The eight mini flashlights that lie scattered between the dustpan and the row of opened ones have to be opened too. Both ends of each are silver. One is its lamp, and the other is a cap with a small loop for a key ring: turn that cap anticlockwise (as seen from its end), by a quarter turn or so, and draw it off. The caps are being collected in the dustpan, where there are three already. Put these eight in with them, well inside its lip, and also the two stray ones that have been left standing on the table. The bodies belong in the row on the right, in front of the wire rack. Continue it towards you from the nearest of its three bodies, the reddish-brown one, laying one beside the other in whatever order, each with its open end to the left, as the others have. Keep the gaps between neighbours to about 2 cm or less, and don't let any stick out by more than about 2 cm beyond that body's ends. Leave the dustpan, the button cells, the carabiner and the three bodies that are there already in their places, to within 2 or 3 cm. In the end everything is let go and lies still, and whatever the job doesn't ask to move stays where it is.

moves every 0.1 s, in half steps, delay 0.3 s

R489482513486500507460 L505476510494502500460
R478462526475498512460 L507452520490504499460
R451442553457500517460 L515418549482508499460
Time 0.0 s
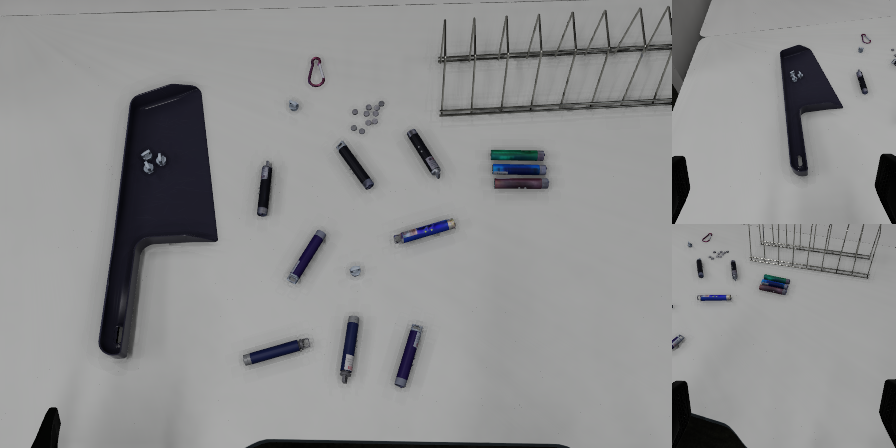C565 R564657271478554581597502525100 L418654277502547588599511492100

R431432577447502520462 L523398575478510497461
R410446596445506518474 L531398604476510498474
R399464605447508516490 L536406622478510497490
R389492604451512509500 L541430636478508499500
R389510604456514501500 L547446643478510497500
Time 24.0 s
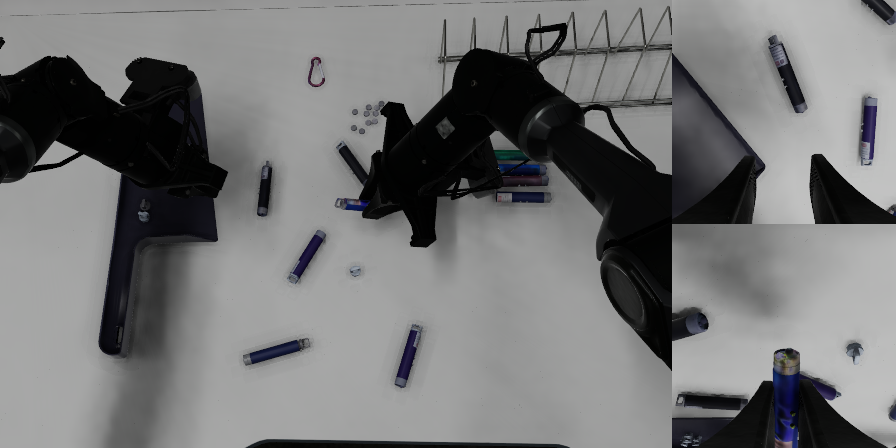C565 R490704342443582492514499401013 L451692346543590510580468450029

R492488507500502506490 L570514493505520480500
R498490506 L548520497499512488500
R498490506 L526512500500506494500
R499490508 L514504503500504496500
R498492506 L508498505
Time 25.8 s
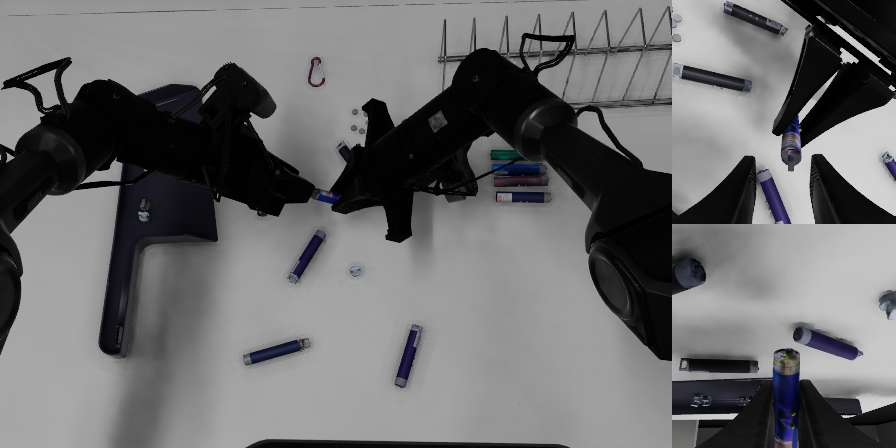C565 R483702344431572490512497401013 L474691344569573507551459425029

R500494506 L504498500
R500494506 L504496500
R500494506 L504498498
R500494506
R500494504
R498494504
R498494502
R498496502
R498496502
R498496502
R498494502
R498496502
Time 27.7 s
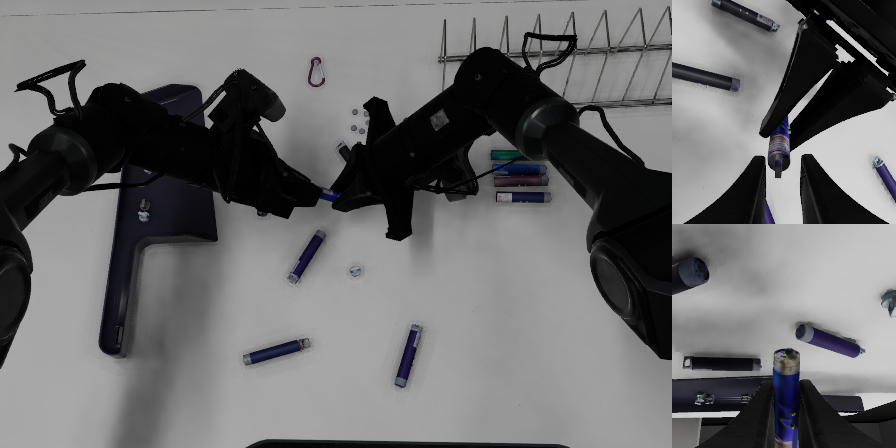C565 R483702344431572490511497401013 L477693343570572504551454428008

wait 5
L500500504
L502500504
L504502504
L506506504
L508508501
L506508502
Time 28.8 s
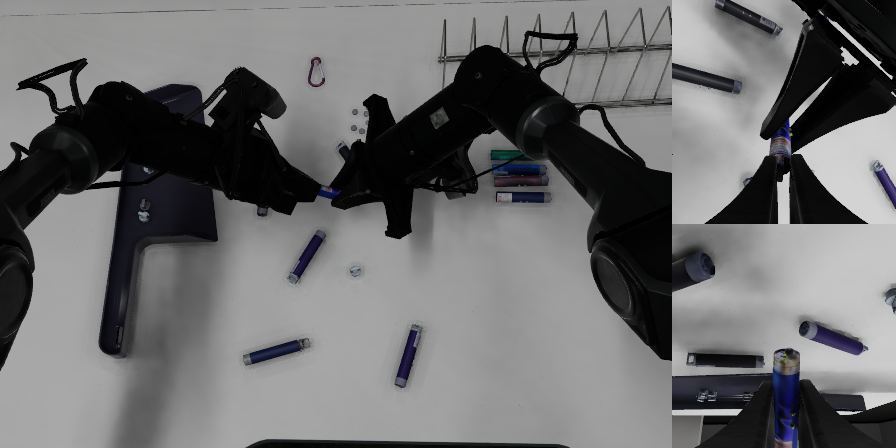C565 R483701345431572491511498401013 L477693344570572504552454428007

L506506500500500502493
L504506500500500502493
L506506496
L504506496
L504506496
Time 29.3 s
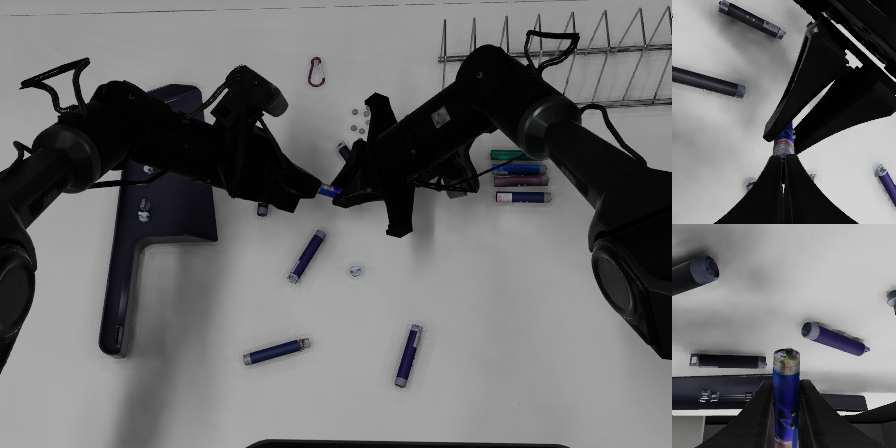C565 R483702345431572491510498401013 L477693344569572505553454428002

L502504496480482499499
L500500496462462497499
L498500496433434494499
L496498494413414492499
L496498494403402490499
L496498494399398491499
L496496494399398491499
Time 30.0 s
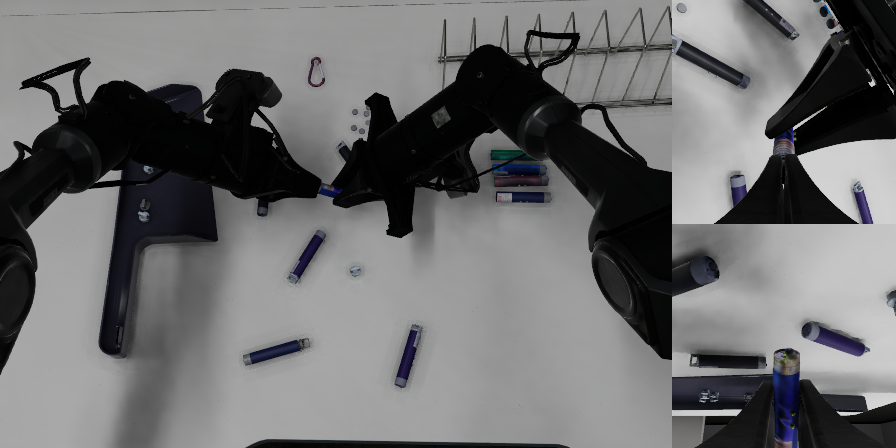C565 R483702345431572491510498401013 L477693344570572505568437463002

L494494496399398491499
L492492497415412492499
L490490495429426493499
R504504500 L484482493458456497499
R506506502 L478476493480478499499
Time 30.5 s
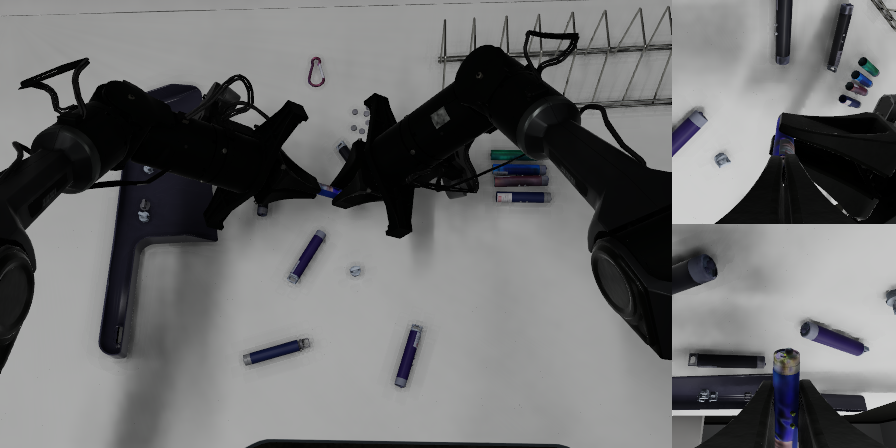C565 R483701345431572491511498401013 L477692345570571505556441558001

R534508502501502492490 L458474495498496504499
R560508502505506484490 L442478496509502511499
R604512501510510465490 L416500498524520530499
R639514507515514449490 L398516501537536548499
R661516507514516433490 L390530505540552562499
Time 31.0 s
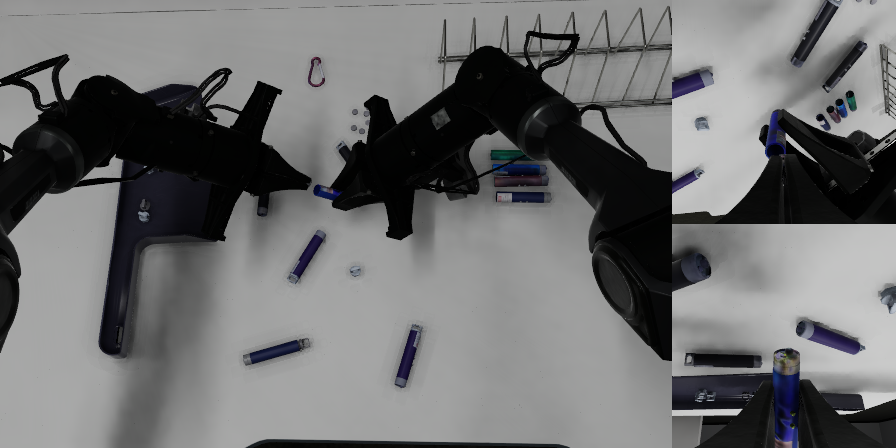C565 R484701344431572491511497401013 L474689345570571508542451577001

R671518507511516425490 L390534511540560565499
R673522503505516424490 L395534515532568566499
R674526501501516424490 L397532517528572566499
R654528496494516436490 L395540517516576565499
R636528493493516448490 L394548511504578564499
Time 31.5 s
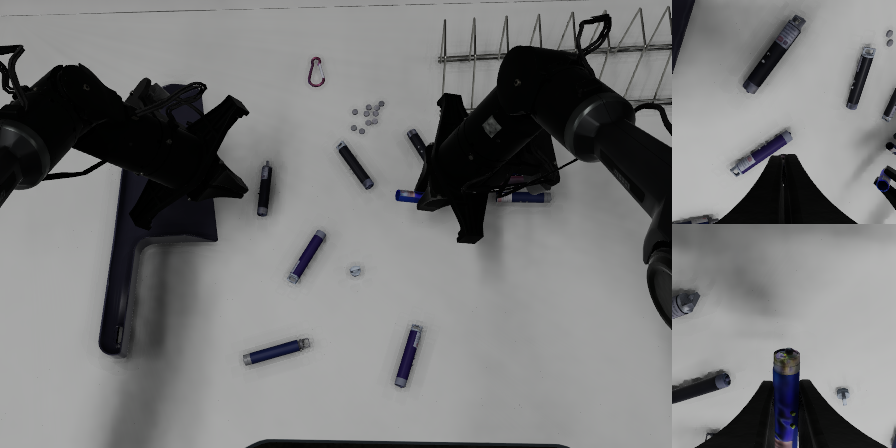C565 R514703344467594501503503400013 L454693346543590508579458545001

R598532494494512464490 L402552506496568554499
R568536496495510478490 L412550506491560547499
R542540497497504486490 L436546504490542531499
R526544496497502492490 L454542503493528520499
R518546499 L472536500497514510499
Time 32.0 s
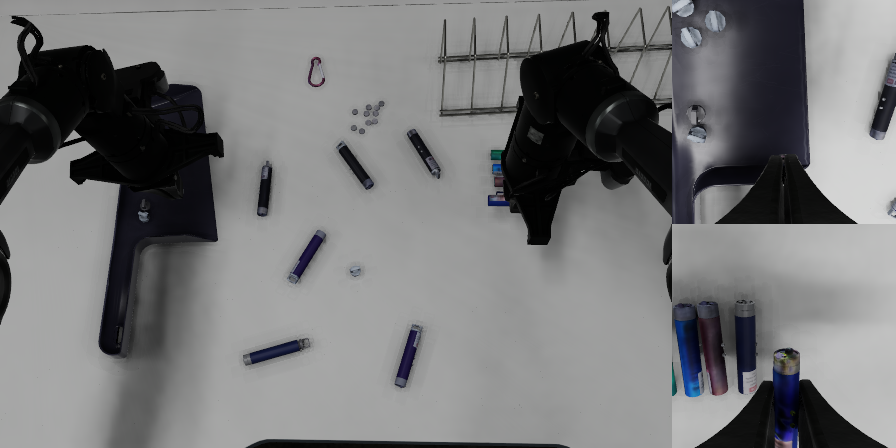C565 R536707343498600501495500400013 L435702349509600501600491500001

R514544501 L482532499498508506499
R514542501 L486532501500504506499
R514542501 L488534499500504504499
R514534501 L490530499
R516528501 L490524499
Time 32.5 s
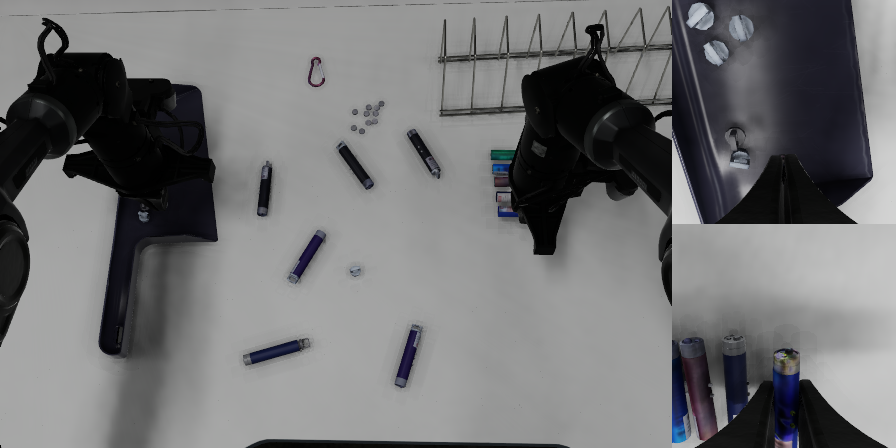C565 R537713343499600500494500400013 L431708349503600496599497489001

R516518501498500496514 L490518499
R516514499498500496507 L490514499
R514500499 L490510497500504504514
R514486499 L490508497500504504512
R500470498500494496500 L492498497500504504508
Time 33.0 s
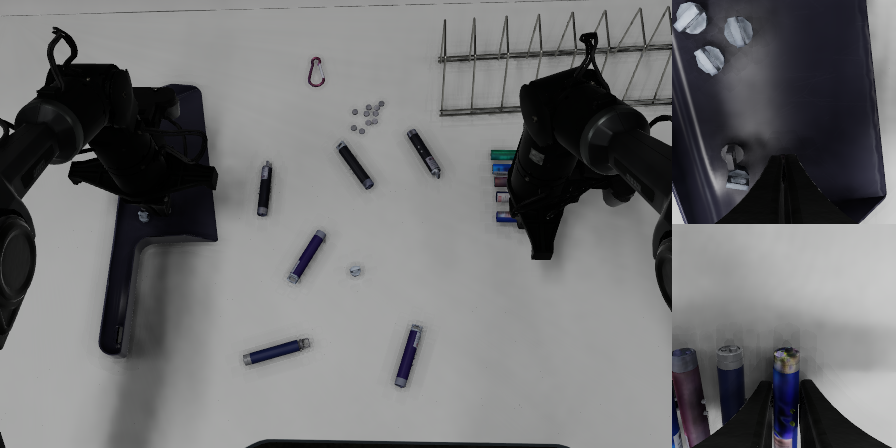C565 R537716343499600500494500400022 L431712349502600497599497489001

R488454497502488498500 L490486499
R447450493504468500508 L490470499
R409454488506448502508 L490456501
R381464482508432503500 L492450501500502504518
R368470479510424503500 L492450501500502504518
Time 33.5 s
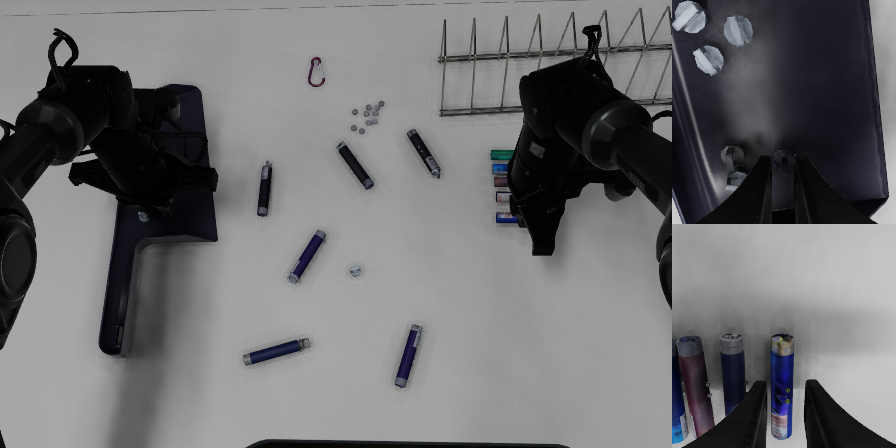C565 R535710342499600500498500400023 L431711349502600496599497489012

R364476479510422505500 L490466501500502504509
R364482479510422505500 L490480499
R366494479510424503500 L490490501
R366500479508426503500 L490492501
R370506478508432501500 L490492501
